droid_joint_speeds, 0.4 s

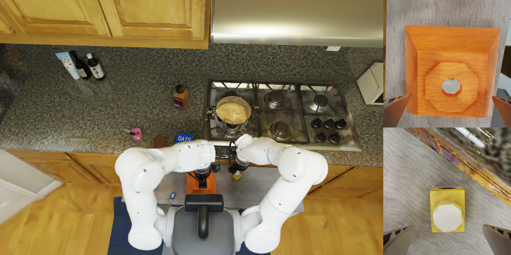R joints 59 -70 -81 -120 137 37 2, 333 -204 -2, 0 0 -100, 56 -83 0, 63. L joints -69 -90 49 -119 -116 35 -31, 260 -5 58, -1 -4 -100, -100 -5 2, 83. Camera -99 27 1172, 51 2 -86, 2 -100 -1

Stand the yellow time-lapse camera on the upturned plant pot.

[-0.18, 0.01, -0.03, -0.02, -0.05, -0.18, -0.11, 0.25, 0.08, 0.48, 0.28, -0.05, 0.08, -0.18, -0.05, 0.00]
